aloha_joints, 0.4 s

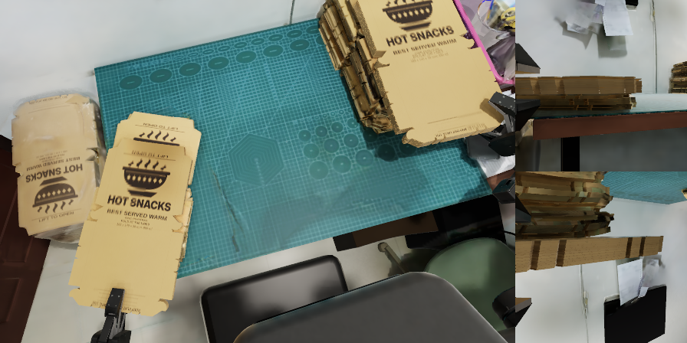R joints 23 -77 14 -70 46 -40 -71, 350 -474 192, 80 58 15, -12 -9 99, 72. L joints 54 40 1 -90 -68 -11 61, 177 344 33, 94 -35 3, 3 -1 -100, 26. Camera 159 39 814, 26 -7 -96, -25 -97 0
[0.937, 0.705, 0.014, -1.575, -1.194, -0.184, 1.061, 0.25, 0.410, -1.342, 0.236, -1.217, 0.801, -0.690, -1.237, 0.68]

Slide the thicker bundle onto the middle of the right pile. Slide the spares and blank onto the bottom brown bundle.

[1.064, 0.713, 0.051, -1.545, -1.194, -0.189, 1.164, 0.26, 0.739, -1.825, 0.629, -1.727, 0.230, -0.064, -1.563, 0.65]
